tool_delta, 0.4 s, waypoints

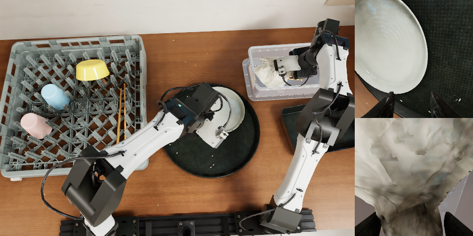R 427 827 524, -1 95 31, -16 -30 94, 56. L 67 770 292, 28 91 30, -61 41 -67, 33. Camera 881, -1 93 37, 100 1 0

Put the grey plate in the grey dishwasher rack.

R498503490500499500512 L504515559499499501500
